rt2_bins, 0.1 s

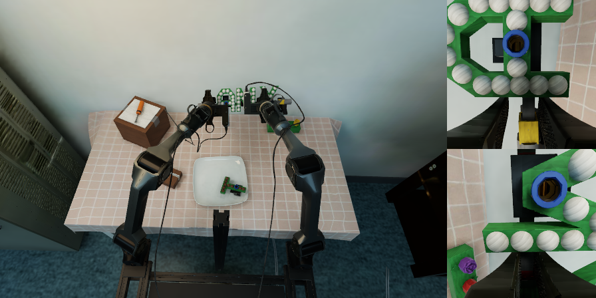R 587 -168 200, 81 6 -58, 58 6 81, 12. L 570 39 201, 82 -20 -53, -55 -5 -83, 31. Camera -190 -1 1019, 54 -1 -84, 1 -100 2

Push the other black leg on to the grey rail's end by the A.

0 128 128 128 128 128 128 255 120 130 132 128 128 128 174
